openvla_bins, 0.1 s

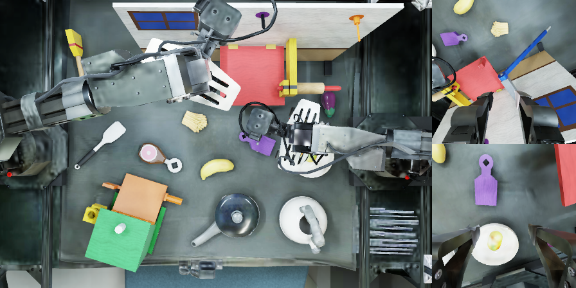R 174 -18 750, -3 -6 100, 33 -94 -4, 63. L -34 -118 574, 8 -22 97, -88 -48 -3, 33. Camera 868, 2 -2 -100

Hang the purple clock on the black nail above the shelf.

127 128 130 126 128 130 253 127 128 127 128 128 130 133
